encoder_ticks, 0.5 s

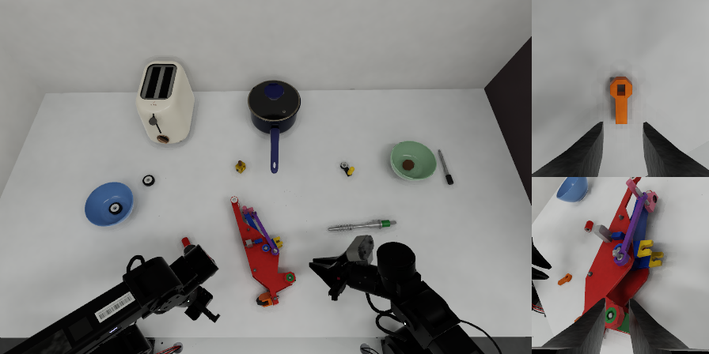R joints 24 40 22 -15 -37 19, 179 -107 108, 33 83 -45, 56 -56 -62, 17. L joints -48 66 45 -66 0 -11, 115 174 54, 0 -3 -100, -60 -80 2, 25. Camera 56 -1 805, 44 1 -90, 0 -100 -1
2326,2501,2303,1872,1629,2266,17,1499,2801,2555,1299,2046,1919,25

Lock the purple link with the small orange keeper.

2189,2241,2192,1839,1503,2241,16,1497,2804,2544,1303,2046,1915,26
